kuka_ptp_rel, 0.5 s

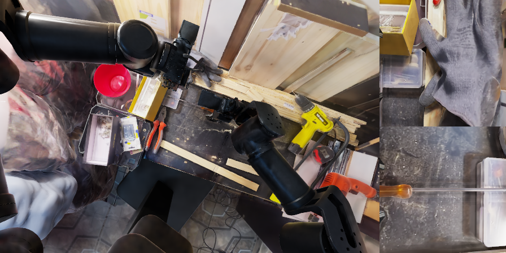R joints -59 -4 93 -69 -12 36 51, 405 108 16, -12 32 -94, 94 34 -1, 47. L joints -70 60 -93 -103 156 25 77, 383 274 121, -4 12 -99, 31 -94 -13, 61. Camera 291 137 718, 1 0 -100, 61 -79 1

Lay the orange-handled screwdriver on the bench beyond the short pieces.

R: PTP_REL {A1 0.08, A2 0.68, A3 -0.10, A4 1.21, A5 0.20, A6 -0.48, A7 0.25}
R: GRIP(45.9)
L: GRIP(59.9)
